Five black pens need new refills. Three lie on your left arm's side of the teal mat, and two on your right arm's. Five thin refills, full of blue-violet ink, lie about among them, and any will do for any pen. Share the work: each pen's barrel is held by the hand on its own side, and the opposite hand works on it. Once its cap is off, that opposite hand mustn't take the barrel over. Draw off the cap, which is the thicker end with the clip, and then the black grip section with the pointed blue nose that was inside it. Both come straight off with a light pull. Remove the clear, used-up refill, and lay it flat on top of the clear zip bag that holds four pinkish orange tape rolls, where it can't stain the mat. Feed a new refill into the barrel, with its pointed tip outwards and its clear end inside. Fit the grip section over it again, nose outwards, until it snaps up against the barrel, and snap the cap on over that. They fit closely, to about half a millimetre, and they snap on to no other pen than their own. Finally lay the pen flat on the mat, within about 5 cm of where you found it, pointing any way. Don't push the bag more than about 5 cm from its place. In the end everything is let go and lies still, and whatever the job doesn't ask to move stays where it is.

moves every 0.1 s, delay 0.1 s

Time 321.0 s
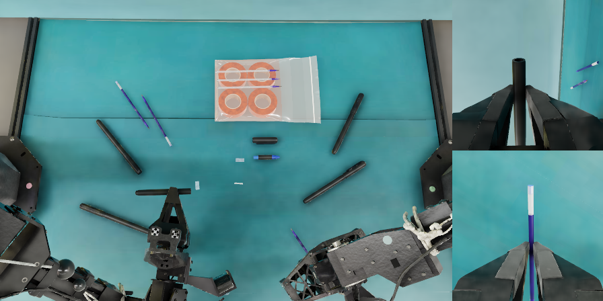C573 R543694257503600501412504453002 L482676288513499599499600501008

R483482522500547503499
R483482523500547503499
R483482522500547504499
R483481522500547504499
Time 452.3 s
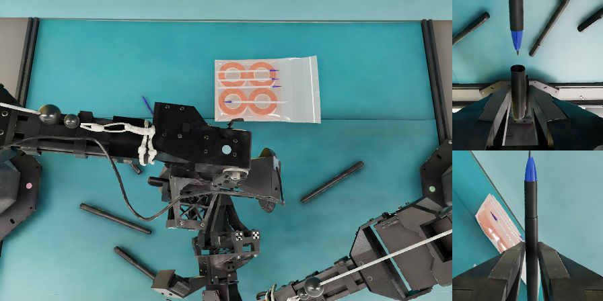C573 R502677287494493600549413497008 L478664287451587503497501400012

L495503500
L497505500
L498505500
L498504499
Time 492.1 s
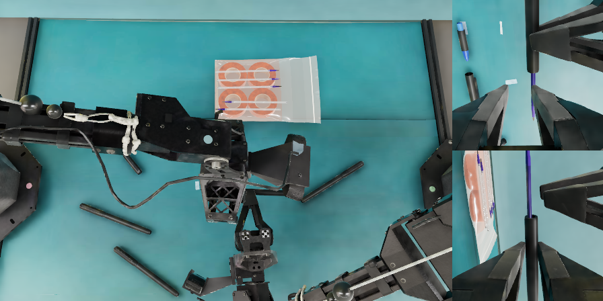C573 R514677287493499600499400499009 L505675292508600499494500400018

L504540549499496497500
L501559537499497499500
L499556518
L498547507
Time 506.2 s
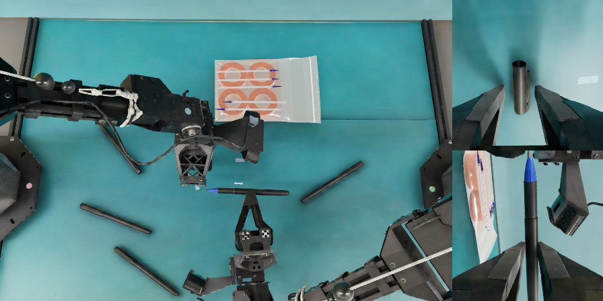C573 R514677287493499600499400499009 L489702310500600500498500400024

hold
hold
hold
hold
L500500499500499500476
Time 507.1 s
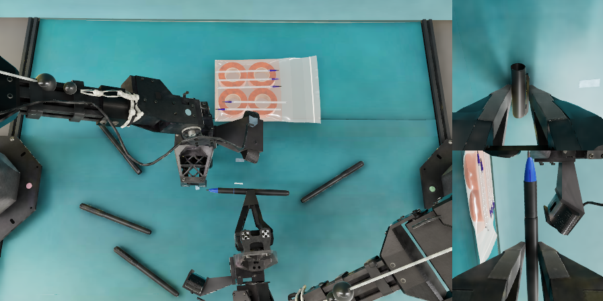C573 R514677287493499600499400499009 L489703310500600500499500400012

L500500500500500500488
L500488500
L500476500
L496458488500501499490
L495442478501502496490
L493439462501504495490
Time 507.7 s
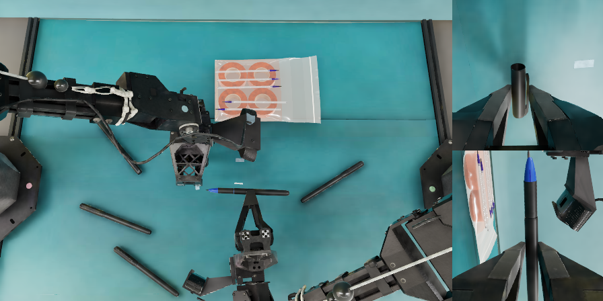C573 R514677287493499600499400499009 L486697308497600499500499400012

L489445451501506496490
L493462452500505498490
L499474459500503499490
L507484475
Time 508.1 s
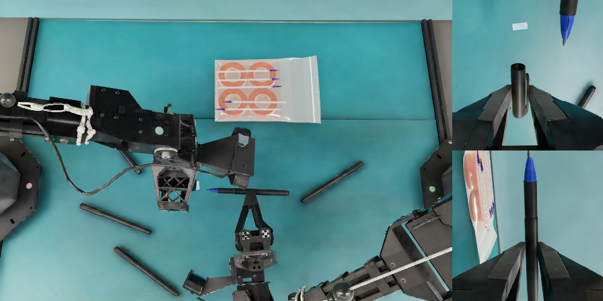C573 R514677287493499600499400499009 L483682294499600500496500400012

L514486486
L512489494501501497490
L508494497
L505496498
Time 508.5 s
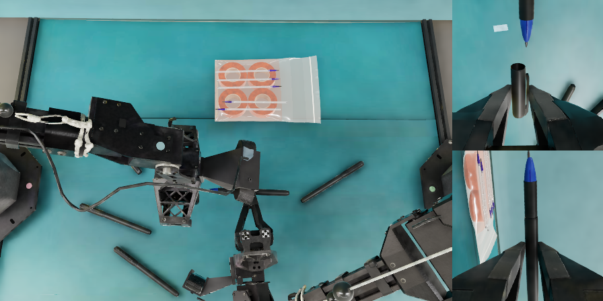C573 R514677287493499600499400499009 L485679289500600500496500400012

L505496497
L505496498
L503498498
L502498499
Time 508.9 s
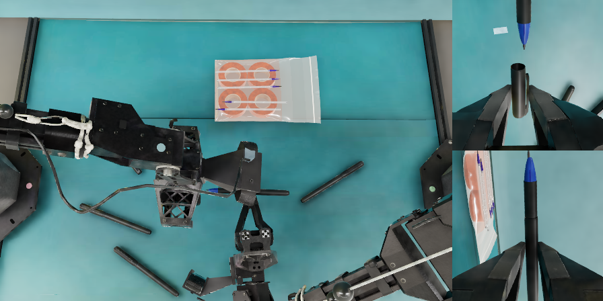C573 R514677287493499600499400499009 L486678289501600500495500400012

L502499499
hold
hold
hold
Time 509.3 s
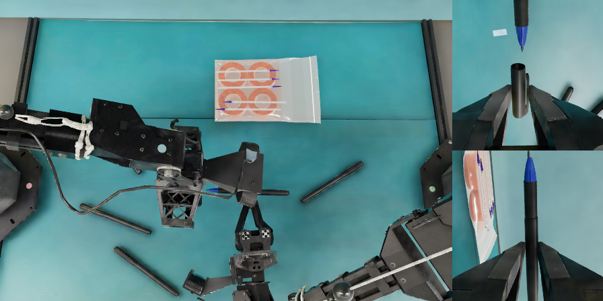C573 R514677287493499600499400499009 L487678289501600500495500400012

hold
L501500500
L503500498
L504500498
L504500498
L505500498
L505500498
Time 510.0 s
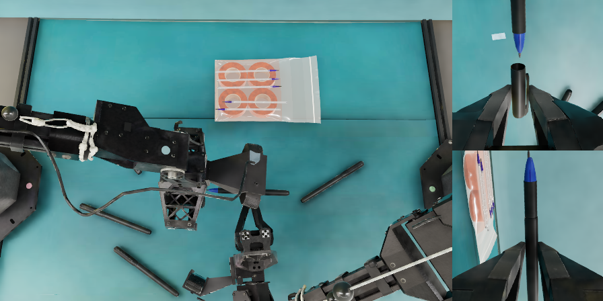C573 R514677287493499600499400499009 L488678288501600500495500400012

L507500499
L508500499
L507500500
L507501500
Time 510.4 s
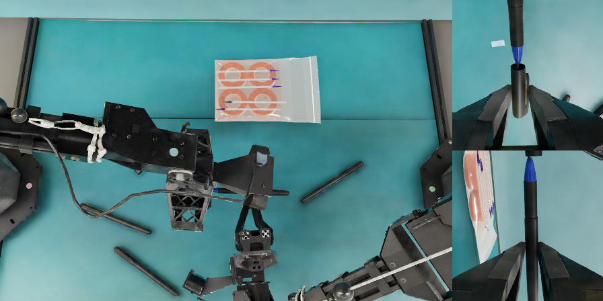C573 R514677287493499600499400499009 L490678288501600500495500400012

L508501500
L507500500
L504500500
hold
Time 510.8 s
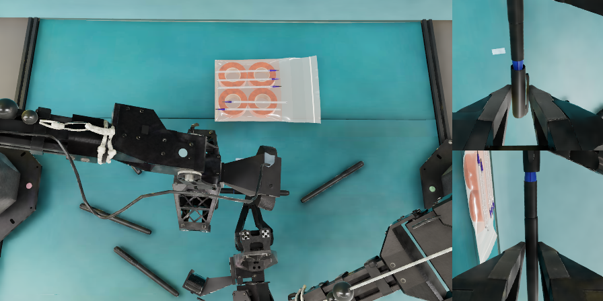C573 R514677287493499600499400499009 L493678287501600500495500400012

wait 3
L502500500
L504501500
L506501500
L507500500
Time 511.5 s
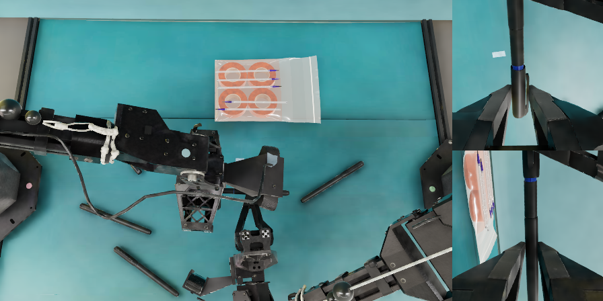C573 R514677287493499600499400499009 L494679287501600500495500400012

L506500500
L507500500
L508500500
L506499500
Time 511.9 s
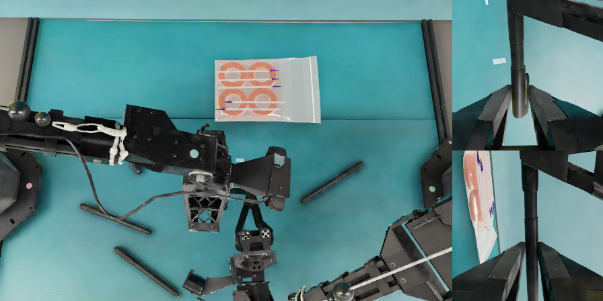C573 R514677287493499600499400499009 L496679287501600500495500400012

L507499500
L507500500
L506500500
L507500500
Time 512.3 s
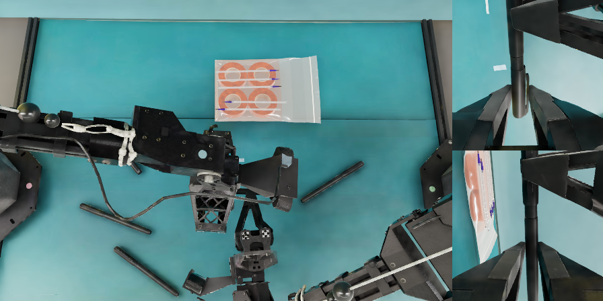C573 R514677287493499600499400499009 L499679287501600500495500400012

L508499500
L508500500
L504499500
R499498500 L503499500
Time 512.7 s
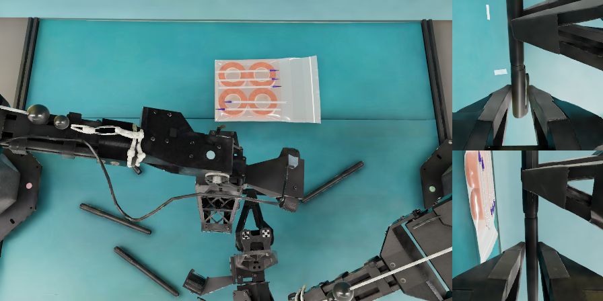C573 R514678287494500600499400500009 L501679287500600501495501400012

R498498500 L503499501
R498499500 L503499500
R498499500 L504498500
R498499500 L504498500
R498498500 L503499500
L503499500
R498498500 L503498500
R498499500 L502499500499500498515
L500499500499500498515
L492493500499500498512
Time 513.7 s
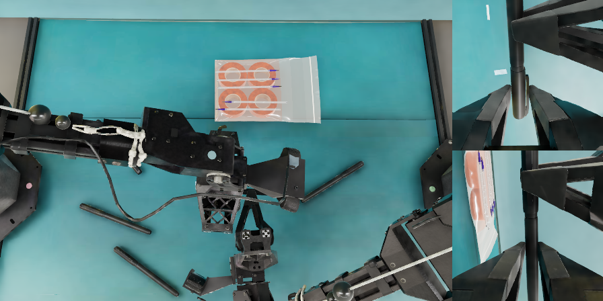C573 R514677287493499600499400499008 L501679287500600500495500400018

L481489502
R510499507498501500492 L464486503
R520497515498502500492 L451486504
R537492529492506503492 L438489504
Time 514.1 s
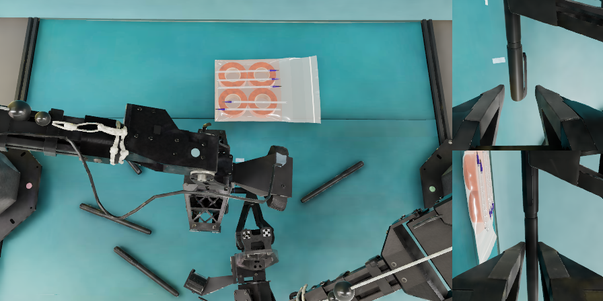C573 R515677288492499600499400499008 L494677287501600500495500400024

R549490539487509504492 L431491504
R552492541481514507492 L430491503500499506500
R550497538478517509492 L432490503500498511500
R544501532477519511492 L445492502501497515500
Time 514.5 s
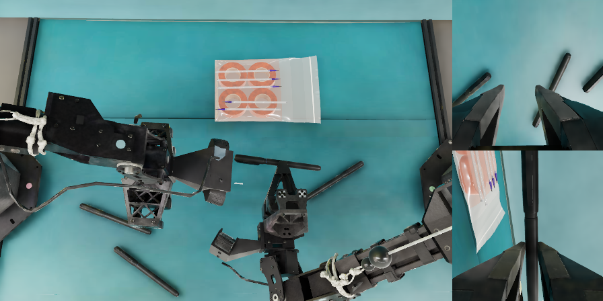C573 R530674300503515599508401515008 L473673288499600500495500400024

R540504527477521512492 L457493500501497515500
R535506522479522514492 L470497500500497513500
R532507519480523515492 L478498500500498510500
R529509517481524516492 L485500500500499506500
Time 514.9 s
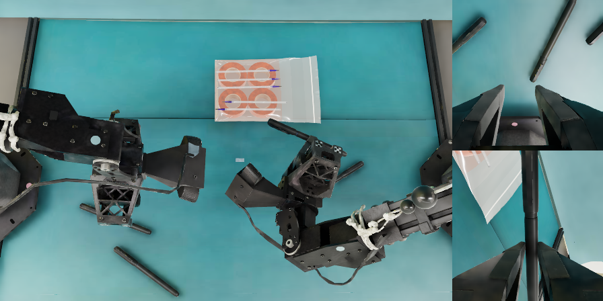C573 R542674309521543588532412535008 L461670289485599501499500400025

R527510515481525517492 L490501500500500503500
R525511514482526518492 L493501500
R523511512483526518492 L493502500
R522512511485528518492 L494502500
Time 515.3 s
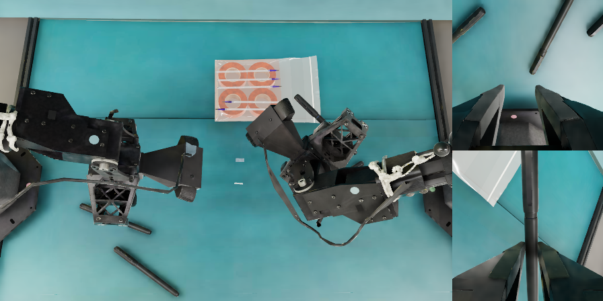C573 R550676314532566568562431538008 L460669289483598501499501400025

R520513511486529519492 L494502500
R519515509487530519492 L495501500
R518516509487531519492 L497501500
R518518508488531519492
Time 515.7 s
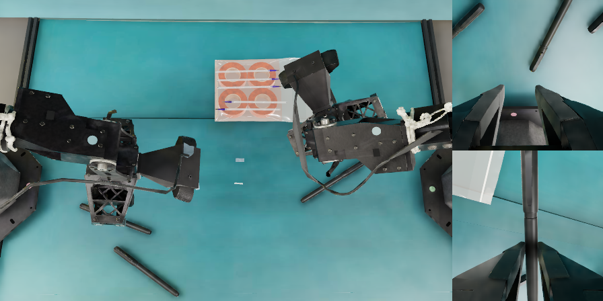C573 R556679319532584544587456520009 L458669289482598501499501400025

R517519507489532520492
R515522506490533520492
R514525506490534520492
R513532506491534519492
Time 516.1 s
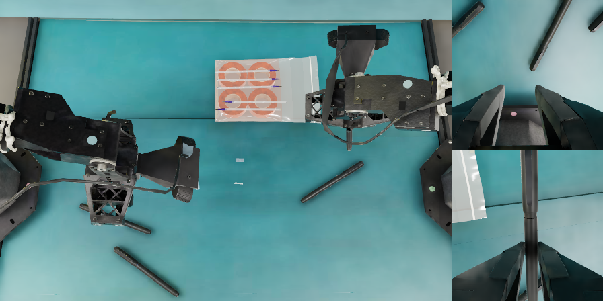C573 R561684322521595523597482486009 L458669289481598501499501400025

R513539504492534518492
R509542501494523512492
R505542499496512506492
R503536496497504501492
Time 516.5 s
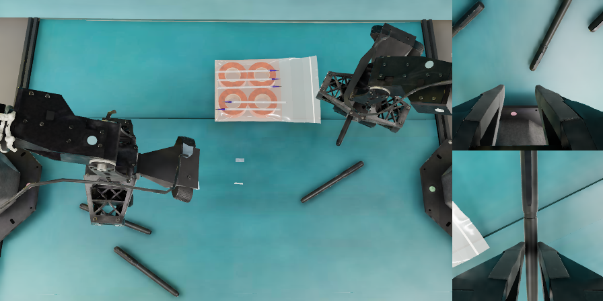C573 R564694326506599513588500453008 L458669289481598501499501400025

R504531495497502499492
R505521495497501498492
R504514495498500497492
R505511496498500497492
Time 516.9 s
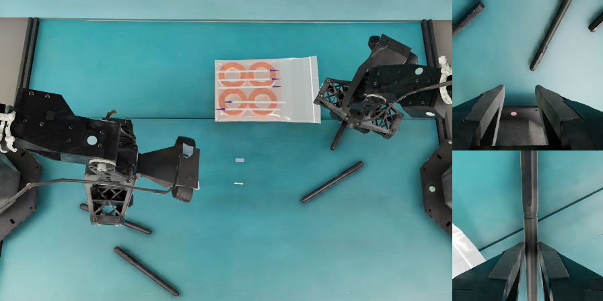C573 R563700325504599512587502451008 L458669289481598501499501400025

R504510495498500497492
R504510495497500497519
R505510494497500497519
R504507496498500498515
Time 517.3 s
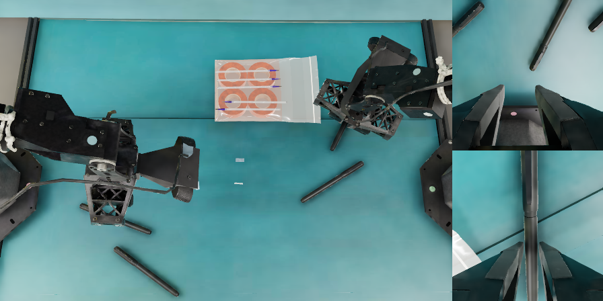C573 R564701325505599511587501450018 L458669289481598501499501400025

R503504497
R501502499
hold
hold
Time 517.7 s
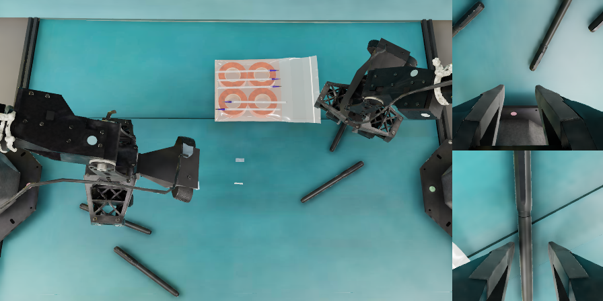C573 R564702324507599510587499450026 L458669289481598501499501400025

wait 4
R500490500
R499480500
R498461501500500501509
R495445502501500502509
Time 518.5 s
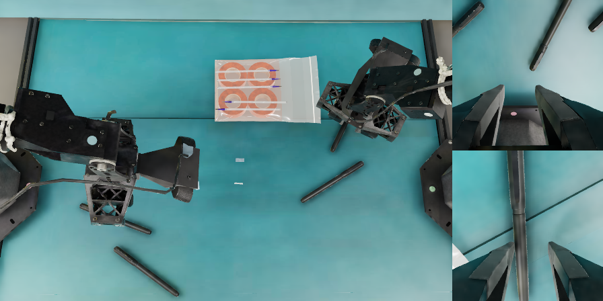C573 R566699324508599509587497451028 L458669289481598501499501400025

R495438502501500502520
R497438502501501501516
R496448501501501502517
R497458502501500502509
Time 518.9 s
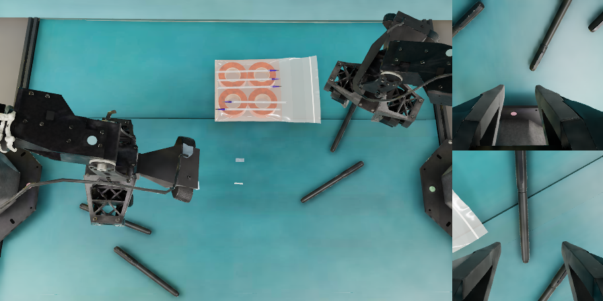C573 R565681324509599509587497451051 L458669289481598501499501400025

R497470501501500502508
R497477502
R496485502
R496490503
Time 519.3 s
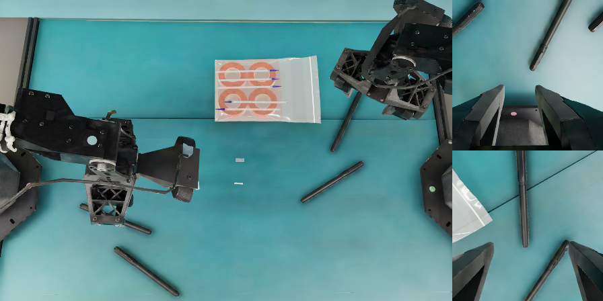C573 R565672324508599509587497450060 L458669289481598501499501400025

R496492502
R496493502
R496493502
R496494502
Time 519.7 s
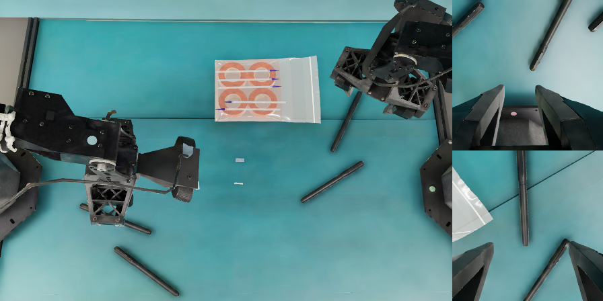C573 R565672324508599509587498450061 L458669289481598501499501400025

R497496502
R498497501
hold
hold
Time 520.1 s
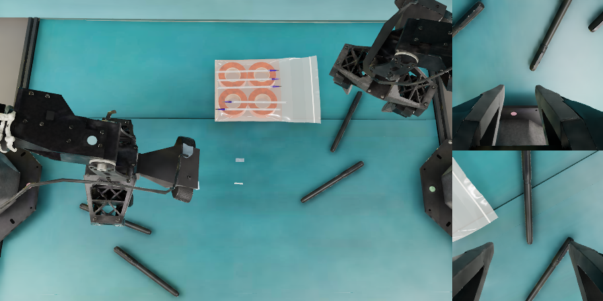C573 R564670324507599510587499450061 L458669289481598501499501400025

hold
hold
hold
hold
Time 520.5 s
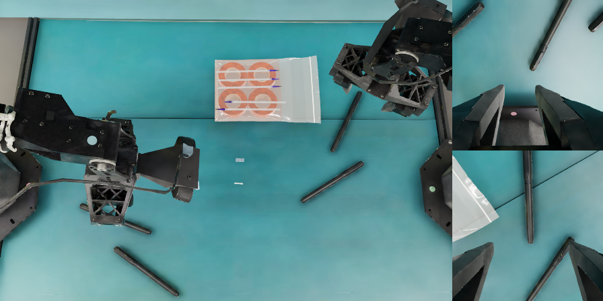C573 R564670324507599510587499450061 L458669289481598501499501400025

hold
hold
hold
hold
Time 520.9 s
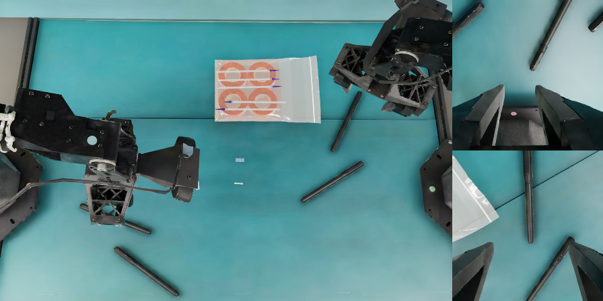C573 R564670324507599510587499450061 L458669289481598501499501400025

hold
hold
hold
hold
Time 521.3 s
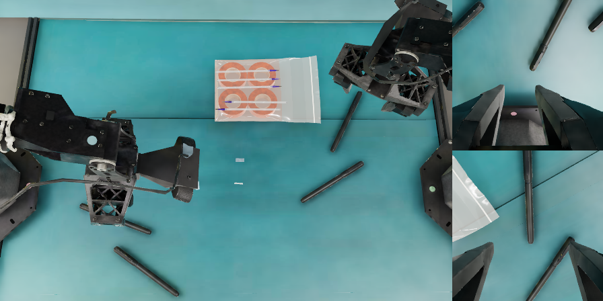C573 R564670324507599510587499450061 L458669289481598501499501400025

done
